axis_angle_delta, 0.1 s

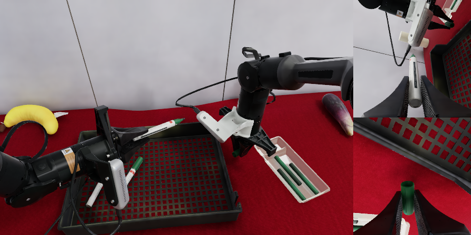R 408 -171 45, -1 2 -100, 87 49 1, 13. L 366 59 167, 54 -83 -17, -37 -5 -93, 13. Camera -16 6 570, 73 -4 -69, -8 -100 -3

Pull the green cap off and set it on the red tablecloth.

right position: -0.2 -0.4 -1.3; rotation: -0.75 0.41 0.52 1.8; gripper: 0.0
left position: 0.0 0.0 0.0; rotation: 0.56 -0.83 0.06 0.1; gripper: 0.0
